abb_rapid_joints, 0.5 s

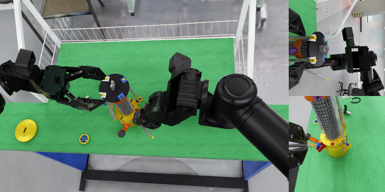R joints -44 -47 59 -98 -156 41 -59, 386 -40 124, -4 56 -83, -11 -82 -56, 7. L joints -66 55 -96 -90 62 -15 -49, 443 37 218, -3 -96 -26, -100 3 0, 57. Camera 160 -200 874, 38 19 -91, 10 -98 -16
T_ROB_R: MoveAbsJ [-43.6,-46.7,58.9,-98.1,-156.2,41.4,-58.9], vmax, fine, tool0;
T_ROB_R: g_MoveTo 6.7;
T_ROB_L: MoveAbsJ [-66.2,54.8,-96.2,-90.5,61.9,-15.2,-48.5], vmax, fine, tool0;
T_ROB_L: g_MoveTo 56.8;

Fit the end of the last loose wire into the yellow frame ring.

T_ROB_R: MoveAbsJ [-43.5,-46.1,59.0,-96.6,-156.1,42.3,-58.5], vmax, fine, tool0;
T_ROB_R: g_MoveTo 0.0;
T_ROB_L: g_MoveTo 16.2;
